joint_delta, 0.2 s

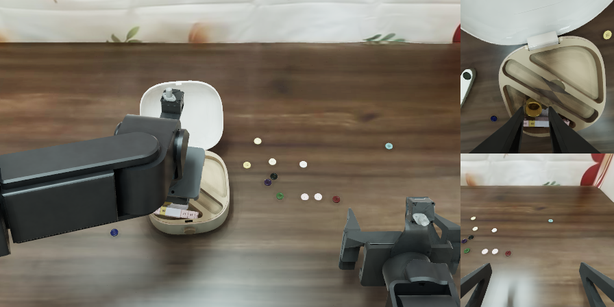R joints 5 4 -1 -105 -4 0 33, 436 -224 65, 92 1 -39, 1 -100 0, 99. L joints 66 -20 -92 88 87 62 -58, 479 69 61, 18 -2 -98, -13 -99 0, 28. Camera 103 -14 770, 52 0 -85, 0 -100 0

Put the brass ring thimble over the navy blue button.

L493496501503498501508500
